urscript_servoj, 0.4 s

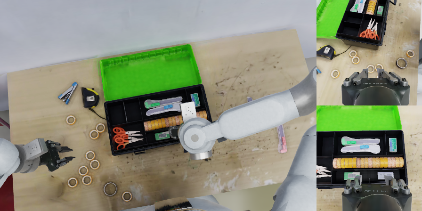R joints 15 53 -89 126 140 10 70, 326 -101 153, 28 0 -96, -2 -100 0, 57. L joints -57 3 124 -116 -29 21 46, 307 273 177, 10 -44 -89, -98 -20 0, 23. Camera 95 28 1340, 26 -5 -96, -19 -98 0
servoj([0.2666, 0.9244, -1.5451, 2.1995, 2.4492, 0.1824, 1.2254]) # right
rq_move(112) # right
servoj([-0.9872, 0.0449, 2.1617, -2.0306, -0.5060, 0.3720, 0.8027]) # left
rq_move(196) # left

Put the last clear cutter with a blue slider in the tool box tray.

servoj([0.3218, 0.7091, -1.6682, 2.2868, 2.3046, 0.1354, 1.1464]) # right
rq_move(199) # left
